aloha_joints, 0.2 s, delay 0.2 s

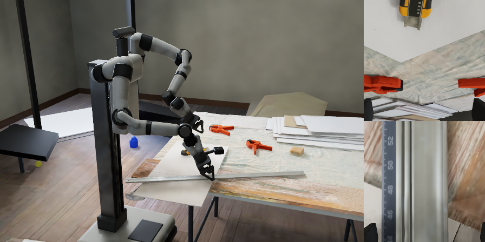R joints -18 34 -22 -93 24 56 -14, 536 -216 31, 43 20 -88, 45 -89 2, 69. L joints -73 13 -104 -105 -49 65 -90, 387 44 142, 34 48 -81, -81 58 0, 67. Camera 925 -1648 836, -33 88 -34, 94 35 0
[-1.268, 0.233, -1.824, -1.840, -0.849, 1.134, -1.572, 0.74, -0.309, 0.599, -0.386, -1.619, 0.421, 0.986, -0.245, 0.77]

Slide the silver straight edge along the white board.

[-1.268, 0.233, -1.824, -1.840, -0.849, 1.134, -1.572, 0.75, -0.304, 0.591, -0.391, -1.597, 0.411, 0.966, -0.266, 0.32]
